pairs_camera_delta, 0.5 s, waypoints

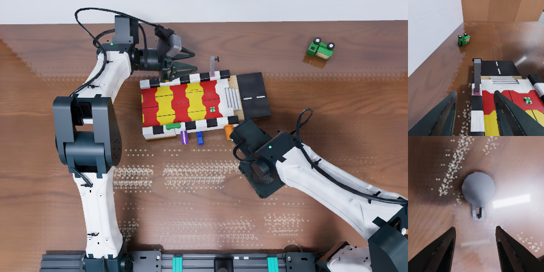R 137 115 750, 1 34 94, 56 78 -28, 46. L -33 -202 781, 96 -3 28, 14 93 -35, 45. Camera 794, -2 -35 -93

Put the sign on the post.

R: position x=+4 y=+13 z=+25 rotation rx=-1.0 ry=+1.5 rz=-1.1 grip=-6 | L: position x=+5 y=+1 z=-6 rotation rx=+0.2 ry=+1.2 rz=+0.6 grip=+1
